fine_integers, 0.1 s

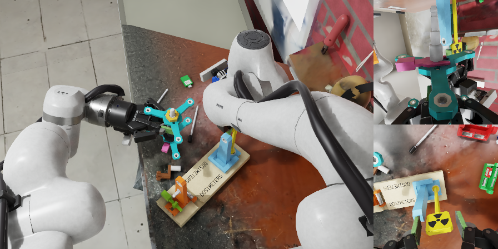R 561 -221 190, 0 1 -100, 47 -88 0, 62. L 581 -46 219, -50 -87 0, 87 -50 -1, 22. Camera 2 62 1208, 50 -13 -86, -25 -97 0
56132,-22083,18973,-30451,-7534,-45,6167,58082,-4561,21890,15798,9175,-15887,2184

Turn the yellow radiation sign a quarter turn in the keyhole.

56122,-22166,18865,-31331,-2630,30,6157,58073,-4563,21890,15795,9174,-15892,20
